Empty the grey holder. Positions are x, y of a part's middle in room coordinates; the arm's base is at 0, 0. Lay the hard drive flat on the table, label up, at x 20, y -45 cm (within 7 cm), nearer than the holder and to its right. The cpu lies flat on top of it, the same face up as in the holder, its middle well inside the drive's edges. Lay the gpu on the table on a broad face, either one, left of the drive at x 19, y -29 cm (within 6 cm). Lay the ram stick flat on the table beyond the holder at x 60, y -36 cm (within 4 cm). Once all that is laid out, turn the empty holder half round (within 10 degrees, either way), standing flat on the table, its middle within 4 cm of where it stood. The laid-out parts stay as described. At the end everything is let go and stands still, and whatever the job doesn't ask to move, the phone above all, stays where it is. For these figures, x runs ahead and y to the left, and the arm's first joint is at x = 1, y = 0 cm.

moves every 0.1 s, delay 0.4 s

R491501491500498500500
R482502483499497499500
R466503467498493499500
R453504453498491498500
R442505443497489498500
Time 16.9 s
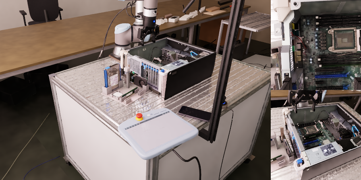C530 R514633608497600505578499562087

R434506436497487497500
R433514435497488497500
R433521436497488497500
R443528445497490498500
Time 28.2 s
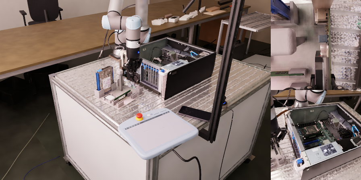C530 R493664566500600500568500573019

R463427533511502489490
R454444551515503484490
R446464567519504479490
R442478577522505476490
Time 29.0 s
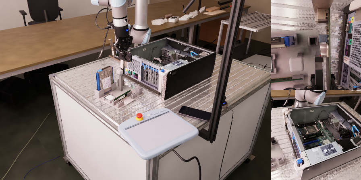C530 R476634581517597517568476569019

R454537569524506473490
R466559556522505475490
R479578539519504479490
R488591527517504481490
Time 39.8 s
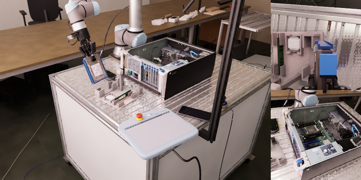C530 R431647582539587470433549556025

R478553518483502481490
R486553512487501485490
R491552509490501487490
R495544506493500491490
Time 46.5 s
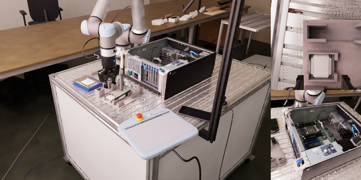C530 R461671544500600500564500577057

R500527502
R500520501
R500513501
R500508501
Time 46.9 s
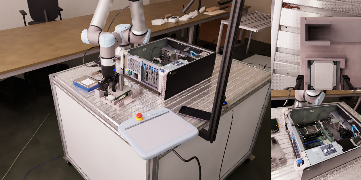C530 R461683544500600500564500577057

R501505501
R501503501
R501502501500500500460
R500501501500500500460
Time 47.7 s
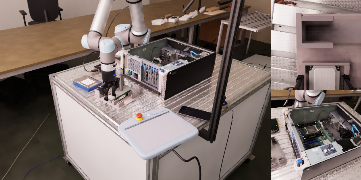C530 R461688544500600501564499577057

R500499501500500500460
hold
hold
hold
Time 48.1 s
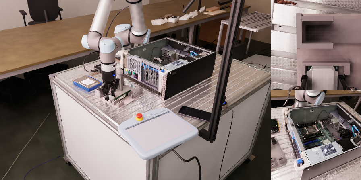C530 R461688544500600500564500577044

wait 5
R500492501
R499485501
R497470503
R494456505
R482448517
R471444529
R458457545
R448472558
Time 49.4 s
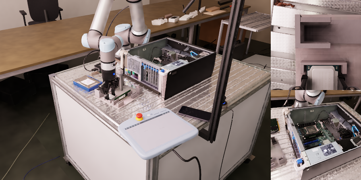C530 R460684545501600501565499576044

R441484567
R437493571
R434497574
R434499575
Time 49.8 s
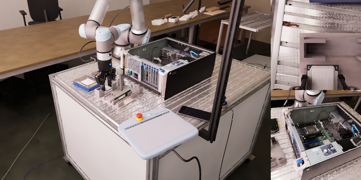C530 R453673553501600501565499576044

R437503571
R441507567
R453520553
R464531541
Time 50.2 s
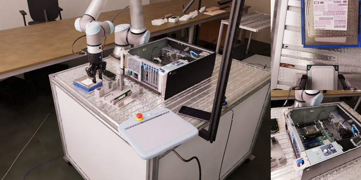C530 R437672570501600501565499576044

R476533527
R485531517
R491525510
R495519505
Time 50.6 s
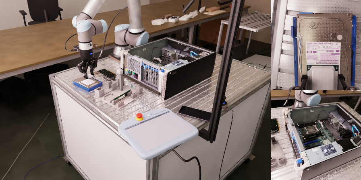C530 R424675585501600501565499576044

R497512503
R499507501
R499503501500500500514
R499500500500500500511
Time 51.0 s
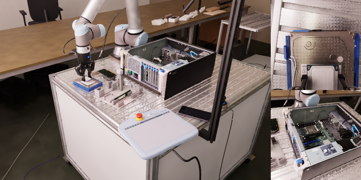C530 R420683589501600500565499576044

R499499500500500500511
R499499500500500500511
R500499500500500500508
hold
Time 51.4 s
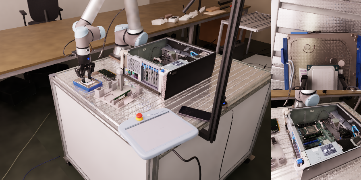C530 R420684590501600500565499576044

hold
hold
R501487498500495500500
R503475496499491500500
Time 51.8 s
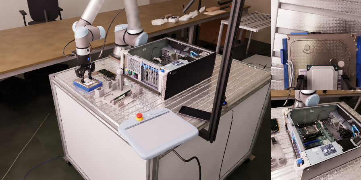C530 R420684590501600501565499576055

R510456491499482500500
R516441487499474500500
R530445476499465500495
R543452467499459500495
R555468458499454500490
R564480452499452500490
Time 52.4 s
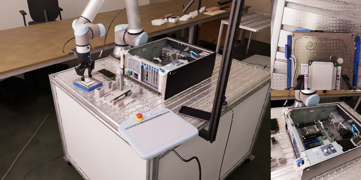C530 R422675588501600500554499584055

R569489449499450500489
R572495447499450500490
R574498446499449500489
R574499445499449500490
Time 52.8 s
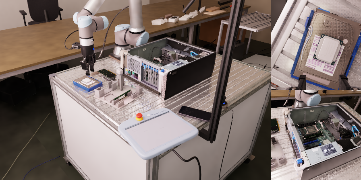C530 R432666580501600499525500597050

R575499445499449500489
R575499445499449500490
R572500447499452500491
R568500450499454500491
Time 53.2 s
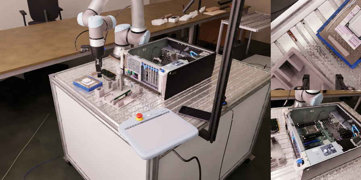C530 R449664567501600499483501599040

R558501458500461500494
R548501465500468500494
R533501476500478500500
R521501485500486500500
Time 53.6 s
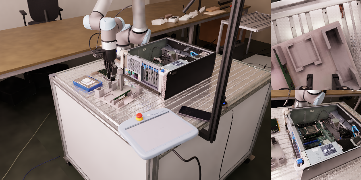C530 R466664554501600498444502583030

R512501492500493500500
R506502496500496500500
R503502498
R502502499
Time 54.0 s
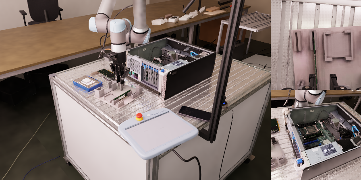C530 R477664546502600498425502566024

hold
hold
hold
hold
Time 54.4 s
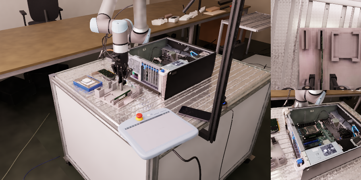C530 R478664545502600499423502564024

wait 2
R499511501
R499523501
R500540502500501500500
R500554502
R500556502
R501553502
R501543502
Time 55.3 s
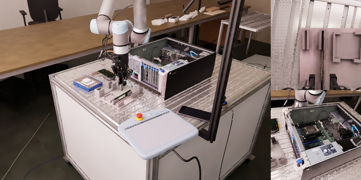C530 R479667545502600498423503564024

R501533502
R500521502501501500476
R500512502501501500476
R500506502500500500476
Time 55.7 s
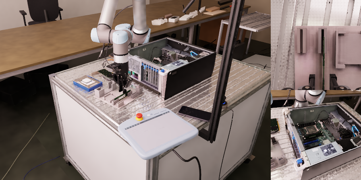C530 R478680545502600498424503565024

R500503501
R500501501500500500490
R500499501
R500495502
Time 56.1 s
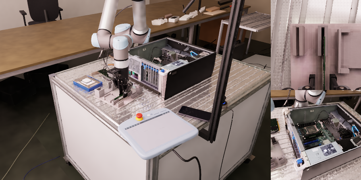C530 R479685545502600498424503565006

R500491502
R500483502
R500475500
R500469499
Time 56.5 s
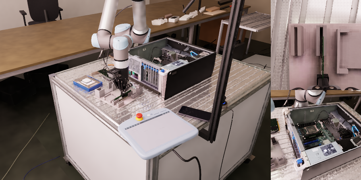C530 R479685545502600498424503565002

R500466499
R500473499
R499480500
R499488500
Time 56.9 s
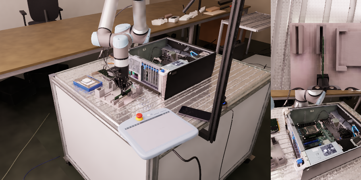C530 R479681546502600499424502565002

R499493500
R499496500
R500497500
R500497500
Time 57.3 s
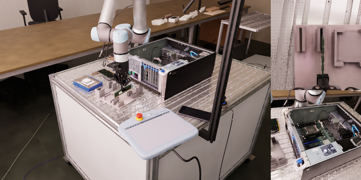C530 R479675546502600499424502565002

hold
hold
hold
hold
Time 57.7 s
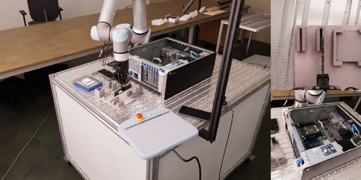C530 R479674546502600499424502565002

hold
hold
R506490496
R511479492501500501497
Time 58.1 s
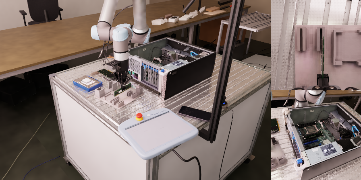C530 R479673545502600498424502565002

R531480480508500509497
R548483469514500516497
R559496462519500522497
R564508460521500525497
R554525467518500522497
R543539475515500518497
R529545484511500513497
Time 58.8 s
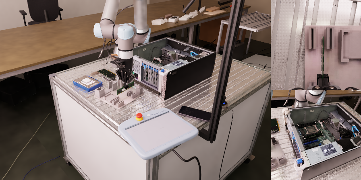C530 R488669539492599508425488565002

R519547490508500509497
R511540495505500506497
R506533498503500503497
R503523499
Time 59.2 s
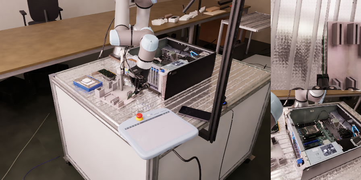C530 R499676532476595521428468562002

R501515500
R501508500500500500514
R501504500500500500510
R503501498500500500510
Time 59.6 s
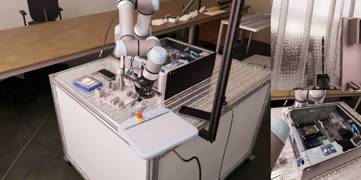C530 R501684531473593524429464561002

R505500497501500500510
R508499495
R509498493
R510498493
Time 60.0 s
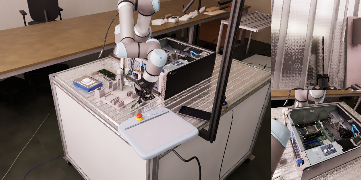C530 R502685530473593524429464561013

R511498492
R508499494
R506500496
R504501498
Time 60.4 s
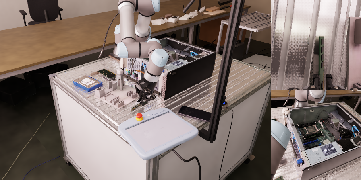C530 R503684529473593524429464561012

R502502500
R501502500
R500502501
hold
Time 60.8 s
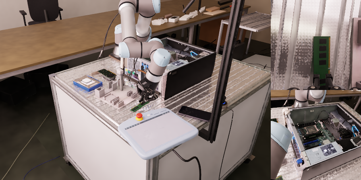C530 R505683527473593524429464561012

hold
hold
hold
R498492503498505500505
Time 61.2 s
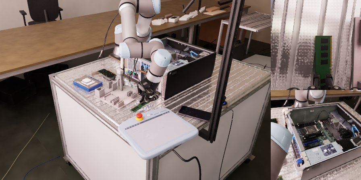C530 R505684528473593525429463561012

R496484505497509500505
R493467509494519500513
R491453512492527500513
R488440516490535500519
R486431519489541499519
R484426521488545499522
R483423523487548499521
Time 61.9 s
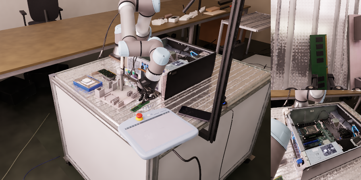C530 R504678529476594524438466571021

R480427527487549499519
R477432530487549499518
R471443538487549499513
R466452544487549499512
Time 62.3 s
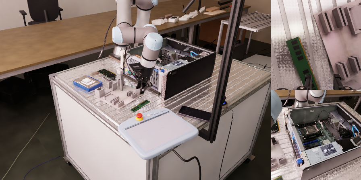C530 R501663533484596523463473589036

R459467553487549499506
R453479561487550499505
R451490565487547499500
R450498567488545499500
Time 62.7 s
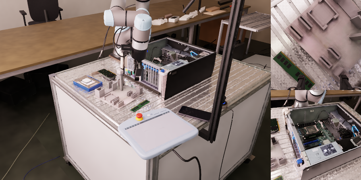C530 R495648541493598517503483599054

R456502559489538499500
R462503550491532500500
R474503535494522500500
R484501522496514500500
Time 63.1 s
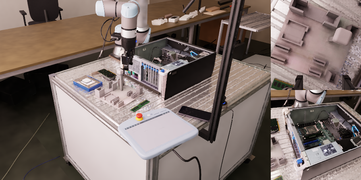C530 R483644556499600508542493591059

R491500512498507500500
R496499505499504500500
R498499502
R499498501
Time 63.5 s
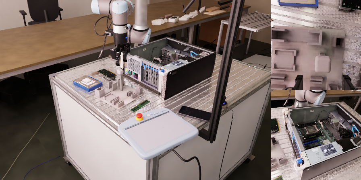C530 R475645567500600501563499578059

hold
hold
hold
hold
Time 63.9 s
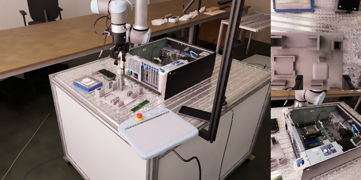C530 R474645569500600501565499576059

hold
hold
R500510499
R499520498
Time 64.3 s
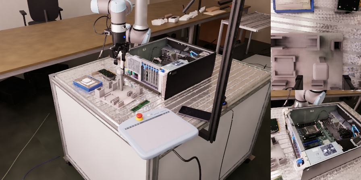C530 R474644569500600501565500576059

R499534498500499500500
R498546499
R499547500
R499544500
R500536501
R500528501
R500519501500499500460
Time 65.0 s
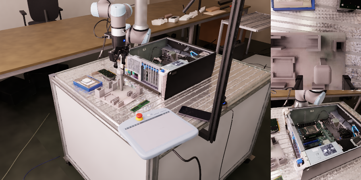C530 R474652568500600500565500576059

R501512501500500500460
R501507501500500500460
R501504501
R500502501500500500460
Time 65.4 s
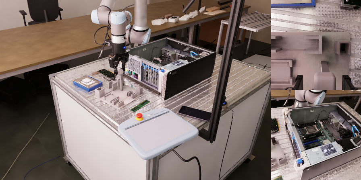C530 R473660568500600500565500576059

R500500501500500500469
R500495501500500500469
R500490501500500500469
R500482501
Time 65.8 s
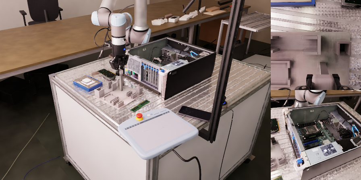C530 R473661568500600500565500576031

R500474499
R500477499
R500483499
R499489499
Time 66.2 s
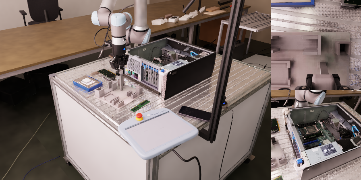C530 R474660569500600500565500576031

R499494499
R499496499
R499497499
hold
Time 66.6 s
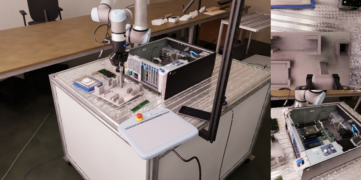C530 R474655568500600500565500576031

hold
hold
hold
hold
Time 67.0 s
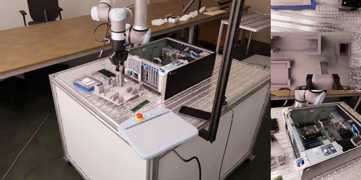C530 R473654568500600500565500576031

R500491499500501500490
R500481498500502500490
R503480498500511500490
R506483497500519500490
R510489496500530500490
R514494495500539500490
R516496492500545500490
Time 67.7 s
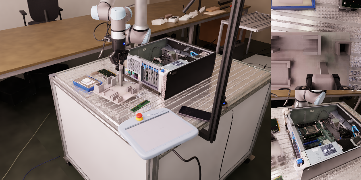C530 R473651568500600500567500574031

R517499491501549500490
R516500488501551499490
R516501487501552499490
R514501485500553500490
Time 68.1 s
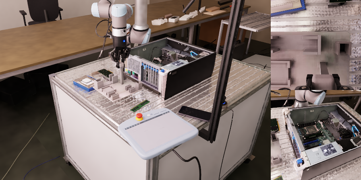C530 R476649567500600499583500556031

R512501484500553500490
R510501482500553500490
R508502481500553500490
R506502480501553500490
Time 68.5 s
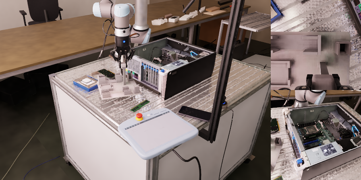C530 R480649563500600500599500510031

R505502480501553500490
R502502480501553500490
R500502480500553500490
R498502480500553500490
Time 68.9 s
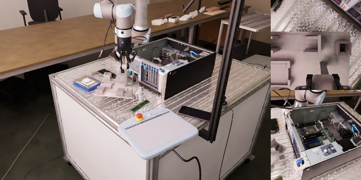C530 R482649559500600500596500472031

R496501481500553500490
R494501482500553500490
R492501483500553499490
R489502484500553499490
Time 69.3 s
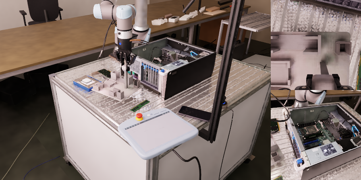C530 R482649554500600500570500429031

R488502485501554499490
R486502487501554500490
R485502488501554500490
R483502490501553500490
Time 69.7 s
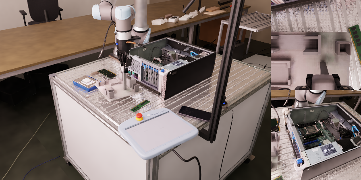C530 R480649550500600500538500408031

R482502492500553500490
R482502495500551500490
R482502497500549500490
R490506503500541500490
